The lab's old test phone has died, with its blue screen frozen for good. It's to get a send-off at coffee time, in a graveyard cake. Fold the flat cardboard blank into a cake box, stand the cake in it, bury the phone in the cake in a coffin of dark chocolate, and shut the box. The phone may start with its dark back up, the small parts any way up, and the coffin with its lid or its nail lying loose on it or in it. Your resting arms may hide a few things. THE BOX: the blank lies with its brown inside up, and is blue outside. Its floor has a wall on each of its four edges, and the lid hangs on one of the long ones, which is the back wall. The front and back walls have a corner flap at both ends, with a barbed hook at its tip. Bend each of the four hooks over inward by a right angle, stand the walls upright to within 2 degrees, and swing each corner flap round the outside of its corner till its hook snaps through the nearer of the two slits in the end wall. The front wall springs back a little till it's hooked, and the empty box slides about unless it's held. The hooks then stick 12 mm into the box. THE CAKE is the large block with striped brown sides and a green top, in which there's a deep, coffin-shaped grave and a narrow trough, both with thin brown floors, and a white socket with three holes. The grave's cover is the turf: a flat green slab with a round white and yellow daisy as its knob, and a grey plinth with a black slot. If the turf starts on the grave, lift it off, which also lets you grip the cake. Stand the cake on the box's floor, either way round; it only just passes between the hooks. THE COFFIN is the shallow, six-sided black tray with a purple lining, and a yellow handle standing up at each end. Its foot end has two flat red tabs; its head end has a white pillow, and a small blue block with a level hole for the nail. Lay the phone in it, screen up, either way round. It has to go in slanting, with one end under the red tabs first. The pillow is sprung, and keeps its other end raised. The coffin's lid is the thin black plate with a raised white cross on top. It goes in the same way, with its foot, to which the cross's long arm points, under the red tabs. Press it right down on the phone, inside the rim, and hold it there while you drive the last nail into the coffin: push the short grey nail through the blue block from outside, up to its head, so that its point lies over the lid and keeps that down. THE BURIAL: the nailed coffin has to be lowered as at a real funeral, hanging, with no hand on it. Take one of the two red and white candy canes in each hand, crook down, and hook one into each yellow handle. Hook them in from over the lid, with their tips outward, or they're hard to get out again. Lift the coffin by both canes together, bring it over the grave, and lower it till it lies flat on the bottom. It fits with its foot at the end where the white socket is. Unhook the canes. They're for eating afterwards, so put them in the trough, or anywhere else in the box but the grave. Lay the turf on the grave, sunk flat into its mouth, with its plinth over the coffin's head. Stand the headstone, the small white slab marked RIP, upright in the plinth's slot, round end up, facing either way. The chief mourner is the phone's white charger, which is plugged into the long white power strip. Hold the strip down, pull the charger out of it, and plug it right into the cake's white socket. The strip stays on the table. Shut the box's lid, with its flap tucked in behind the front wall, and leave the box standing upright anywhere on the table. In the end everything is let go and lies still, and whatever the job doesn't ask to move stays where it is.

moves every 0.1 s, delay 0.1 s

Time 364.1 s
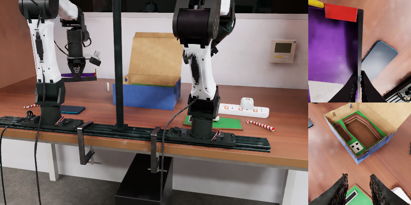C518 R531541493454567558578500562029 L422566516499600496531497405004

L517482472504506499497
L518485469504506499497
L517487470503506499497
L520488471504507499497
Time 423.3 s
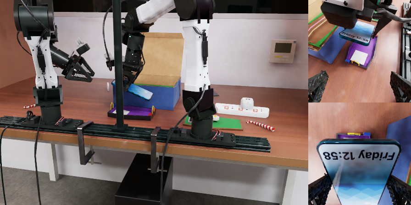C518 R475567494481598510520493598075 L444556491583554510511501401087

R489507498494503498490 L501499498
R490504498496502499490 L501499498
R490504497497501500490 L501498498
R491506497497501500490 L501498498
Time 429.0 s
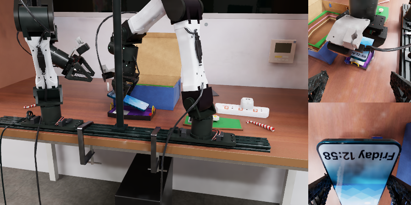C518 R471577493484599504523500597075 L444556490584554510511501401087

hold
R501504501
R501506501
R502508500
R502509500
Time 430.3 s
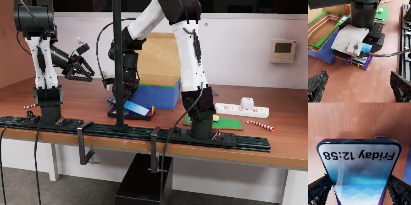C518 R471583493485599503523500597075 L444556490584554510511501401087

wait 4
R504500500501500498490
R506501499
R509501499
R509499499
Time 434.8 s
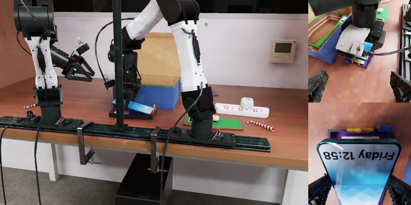C518 R475584492496600501522500598075 L444556490584554510511501401087

R499514502498501491490
R498514502499501492490
R499515502498501491490
R500516501498501490490
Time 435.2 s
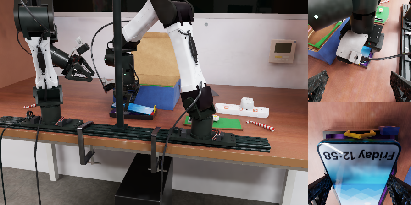C518 R475586492503600499522500598075 L444556490584554510511501401087

R499515502499501491490
R499513501499501494490
R499510501500501496490
R499509501500501497490
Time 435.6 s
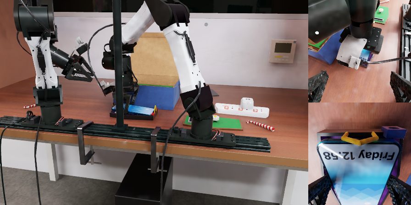C518 R475588492508600498522500598075 L444556490584554510511501401087

R499509501499501497490
R498509501499501497490
R498509501499501497490
R498509501499501497490
R499509500499501497490
R499509500499501497490
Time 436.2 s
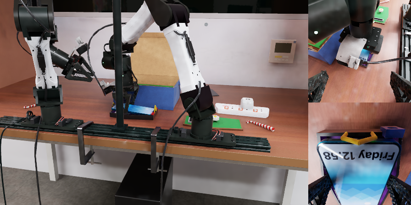C518 R475587492508600499522500598075 L444556490584554510511501401087

R499509500499501497490
R499509500499501497490
R499509500499501497490
R499508500
R499505500
R499503500
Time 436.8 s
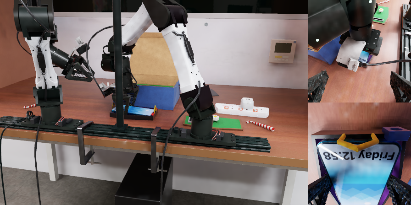C518 R475589492511599498523500597075 L444556490584554510511501401087

R499503500
R499503500
R499503500
R499503500
R499503500
R500503499
R500503499
R500502499
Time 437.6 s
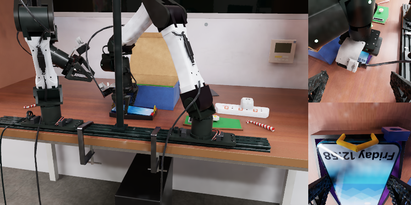C518 R475589493511599498523500597075 L444556490584554510511501401087

R500502499
R500502499500500499514
R501502499500500499509
R501502499500500499507
R501502499
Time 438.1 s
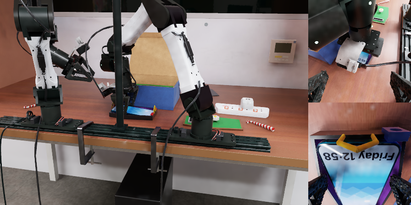C518 R475589493511599498523499597085 L444556490584554510511501401087

R501502498
R501502498
R500502498
R501502498
R501502498
R501502499
R501502499
R501502499
R501501499
hold
R501501499
hold
R501501499
R501501499
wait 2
R501488498499500500460
R501475498499500500460
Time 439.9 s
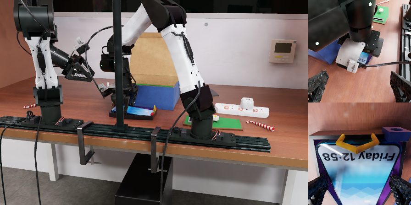C518 R476589492513599498523499597075 L444556490584554510511501401087

R502461501501501502460
R502451507504501505460
R516443511508505509460
R530438516511509512490
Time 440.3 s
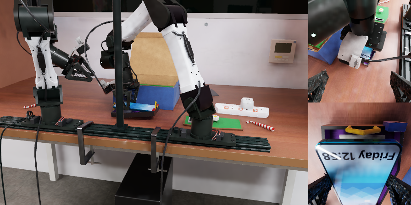C518 R478581491515599495524501597075 L444556490584554510511501401087

R544439519513513513490
R554448515511513510490
R550462513509511509490
R544471513509510508490
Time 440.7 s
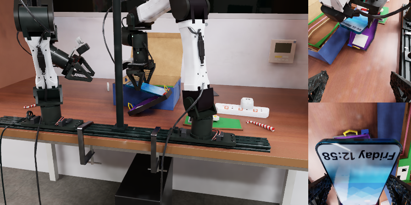C518 R493564499503600507541492591075 L444556490584554510511501401087

R538477511508509508490
R536479514509509509490
R535480517510509510490
R532481516510508509490
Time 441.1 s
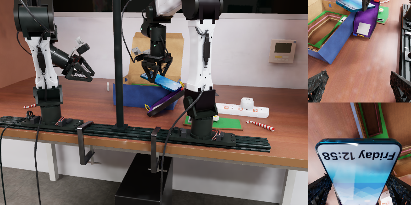C518 R505560503498599513553490584075 L444556490584554510511501401087

R531484516510508509490
R530486518510509510490
R528488517509508510490
R527490518509508510490
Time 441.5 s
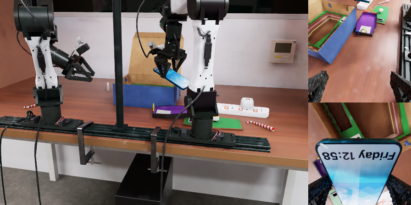C518 R516557511494597523565486575075 L444556490584554510511501401087

R527491519510508510490
R525492519510508510490
R525495520510508510490
R524498522510508510490
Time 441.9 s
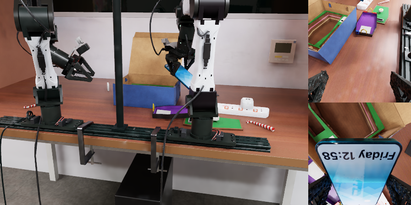C518 R527556520490594534575485564075 L444556490584554510511501401087

R525501523509508510490
R525506524507508510490
R524510524506508510490
R524511525506509510490
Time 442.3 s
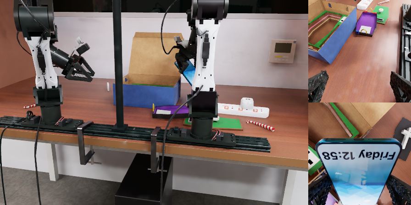C518 R538557531488588546584484552075 L444556490584554510511501401087

R523511525506509511490
R523512526506509511490
R523511527507509511490
R522510528508509510490
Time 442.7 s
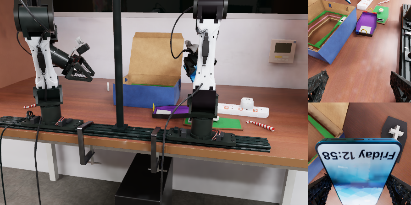C518 R548564540487584553590487542075 L444556490584554510511501401087

R522509529508509510490
R522509530508508510490
R522509531508508510490
R522506534509507509490
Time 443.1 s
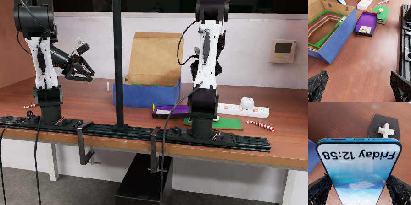C518 R555571547488581557594491533075 L444556490584554510511501401087

R520503533509506508490
R514498525508504506490
R512504518505504505490
R511508516503504505490
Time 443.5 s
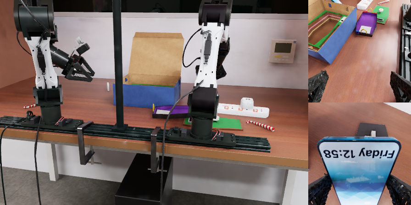C518 R561574557487575565597495525076 L444556490584554510511501401087

R512511515503504504490
R512513512502503503490
R511515508500503503490
R511516506499502502490
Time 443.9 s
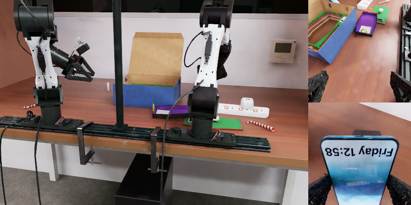C518 R563574562486572568597497522076 L444556490584554510511501401087

R511517504499502501490
R511517504499502500490
R511519503499503500490
R512519503499503500490
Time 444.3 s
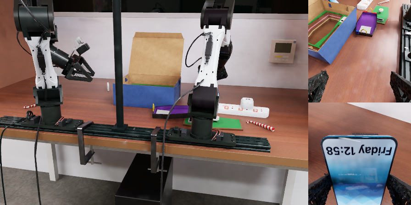C518 R564575564485570570598499521076 L444556490584554510511501401087

R510519500498502500490
R509518498497502500490
R509518496496502500490
R509517496496502500490
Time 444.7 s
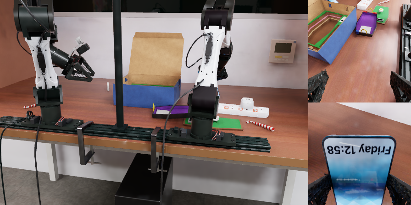C518 R565575566485569571598499520076 L444556490584554510511501401087

R509517496497502499490
R508517495497502499490
R508517495496501500490
R508517495496501500490
R508517495496502499490
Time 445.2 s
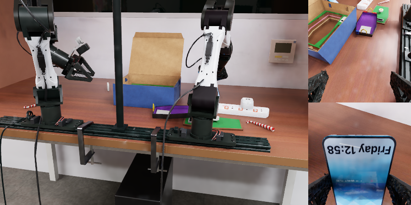C518 R565575566485569571598499520076 L444556490584554510511501401087

R509517495496502499490
R509517494496502499490
R508517495497501499490
R508517495497501500490
R510521493496502499490
R511524492495502499490
R513526491494502499490
R512526491495502499490
R511526491495502499490
R509521492495502499490
R506517493496501499490
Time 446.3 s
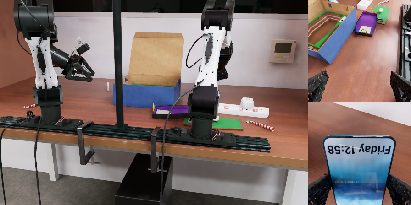C518 R565575566485568572598499520076 L444556490584554510511501401087

R506516494496501499490
R507517493496501499490
R507517493496502499490
R507517493496501499490
R507517493496501499490
R507517493496501499490
R507517493496502499490
R507517493496501499490
R506516493496501499490
R506516494496501499490
R506516494496501499490
R507516494496501499490
R507516494496501499490
R506516494496501499490
R506516494496501499490
R506516494496501499490
R507516494496501499490
R508520492495502499490
R509522491495502499490
R509525490494502499490
R509525490494502499490
R509524490494502499490
R508520492495502499490
R506516494496501499490
R506516494496501499490
R506516494496501499490
R506516494496501499490
R506516494496501499490
R506516494496501499490
R506516494496501499490
R506516494496501499490
R506516494496501499490
R506516494496501499490
R506516494496501499490
R506516494496501499490
R506516494496501499490
R506516494496501499490
R506516494496501499490
R506516494496501499490
R506516494496501499490
R506516494496501499490
R506510494496501499490 L514504498499501503460
R506504493496501499490 L529507496499502507460
R506499493496502499490 L539510490494500508460
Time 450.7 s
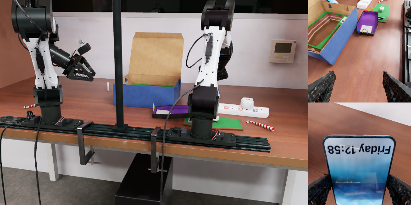C518 R565576566485569571598499521076 L446556492582555511507509401057

R505492491496502499490 L540515484483494509474
R504484489496502499490 L537521485478490511486
R502477488496501499490 L534526489479487514500
R501470483495501498490 L532527493482486516500
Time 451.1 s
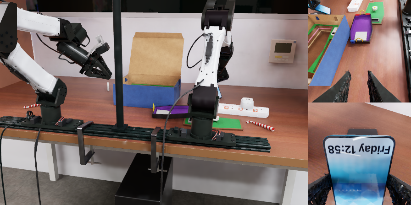C518 R566578563486575565598500520076 L463555488580560505496514401023

R500462482496501497490 L532528496486487517500
R499454484498500495490 L531528500489488518500
R500445488501500494490 L533522502494489517500
R500437492504499493490 L537513505499491514500
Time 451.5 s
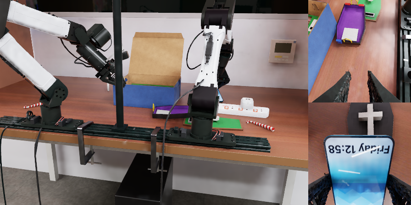C518 R565581551486587548598506518076 L475563483569573497498499400023

R499433493505499493490 L539508506501493512500
R498435492504498493490 L541507506502494512500
R497439491503498493490 L542507504502496511500
R496443491503498493490 L543507503503497511500
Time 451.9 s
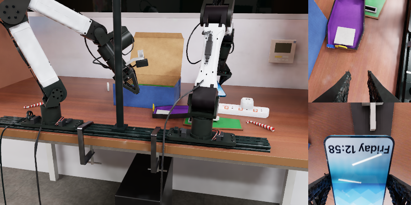C518 R564574543489592537598505517076 L488568481556583496500495400023

R497449499507498494490 L543507502503498510500
R497454507510498495490 L543507501502498510500
R497458511512498496490 L539509500502498510500
R496460510511498497490 L528506501502498507500
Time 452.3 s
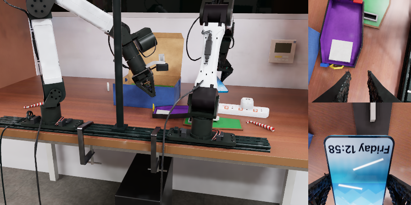C518 R565570539491594532599503517076 L502571480546588495499495400023

R495460510511498498490 L523505501502499506500
R495460510511498498490 L521504501502499506500
R495460511511498498490 L523505500503500505500
R496460511512498498490 L519506499503500505500
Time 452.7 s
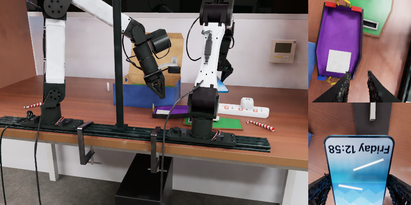C518 R565570538492595531599503517076 L511572480540591494500494400023

R496460511512498498490 L515506499502500505500
R495461511511498498490 L513505500502500504500
R495461511511498498490 L512505500502500503500
R495461511512498498490 L511505499502500503500
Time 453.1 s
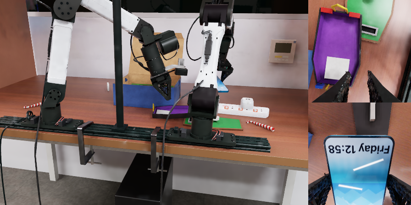C518 R565570539492594532599503517076 L515573479537593494499493400023

R495461511512498498490 L511505499502500503500
R495461510511498498490 L511505499503500504500
R495461510511498498490 L508505500503500503500
R495461511511498498490 L505504500503500502500
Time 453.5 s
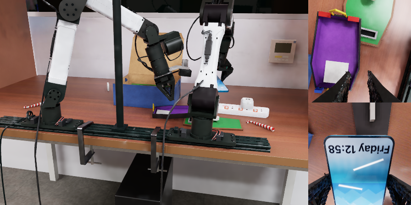C518 R565570539492594532599503517076 L517574479534594493499493400023

R495461511511498498490 L503504501
R495461510511498498490 L503503501
R495462510511498498490 L503503500
R495462510511498498490 L503503500
R495462510511498498490 L502504500
R495462510511498498490 L502504500
R495462510511498498490 L502504500
R496465510511498498490 L502504500
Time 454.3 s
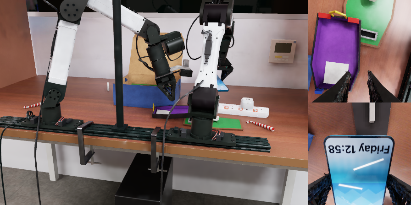C518 R565568539492594533599502517076 L517573479534594494499494400023

R497473507508499499490 L502504500
R497486504505499500490 L502503500
R497496503 L502502501
R497498502
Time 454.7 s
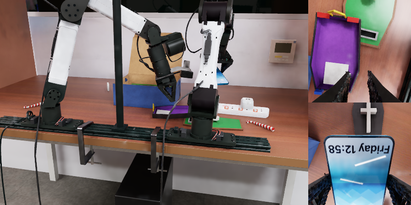C518 R565561541494592539598499518076 L518574479533594495499495400023

R497498502
R497498502
R497498502
R497498501
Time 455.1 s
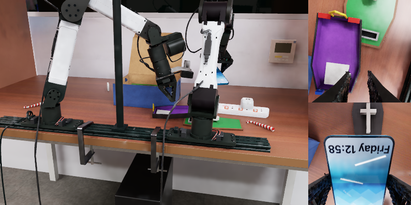C518 R565561541494591540598499518076 L518574479533594496499496400023

R497498500
R498499499
R498499499
hold
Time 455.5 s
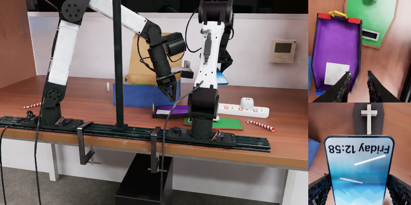C518 R564561542493591541598499518076 L518574479533594496499496400023

hold
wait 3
R499501499
R499502499
R500503499
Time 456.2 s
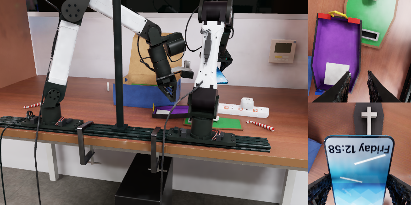C518 R564560542493591542598499519076 L518574479533594496499496400023

R500503498
R500503498 L502507500
R500503498 L503513499
R500503498 L503512499
R500503498 L501514499
R500503498 L500515499
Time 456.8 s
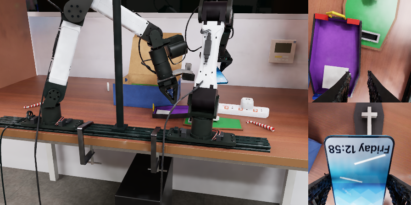C518 R564560542493591542598499519076 L519577479533594496499496400023

R500503498 L499517499
R500502499 L495517498
L494517498
L494517498
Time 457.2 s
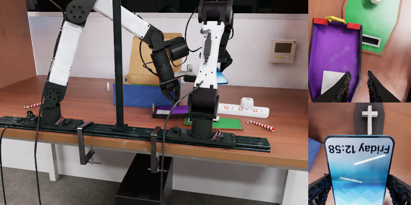C518 R564560541493591541598499519076 L521579479535594496499496400023

L495518498
L494519498
L494518498
L493515498
